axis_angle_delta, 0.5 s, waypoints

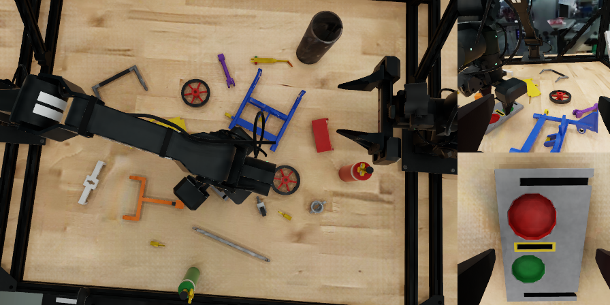R 99 -13 32, 0 -2 -100, 77 -64 2, 80. L -16 216 185, -1 -100 -6, -100 2 -6, 80. Camera 148 21 756, -12 -1 -99, -7 100 0

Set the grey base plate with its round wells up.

right position: 0.0 0.1 -1.9; rotation: 1.00 0.02 0.03 0.4
